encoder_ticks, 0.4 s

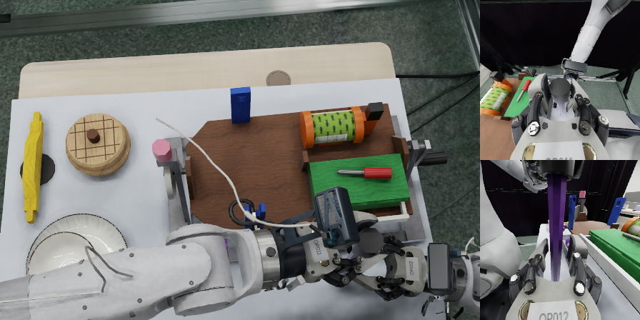R joints -7 -29 -58 -98 -46 -13 -72, 296 -124 149, 18 96 22, 98 -19 0, 37. L joints 36 -53 -9 -121 31 -3 -10, 297 -134 273, 13 -98 -18, -99 -13 1, 39. Camera 129 62 1014, 37 -3 -93, -7 -100 0
1966,1714,1392,935,1526,1898,1230,37,2454,1445,1943,676,2399,2016,1929,39

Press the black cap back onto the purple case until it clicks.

1965,1716,1388,939,1525,1897,1236,38,2453,1445,1941,675,2400,2017,1931,0
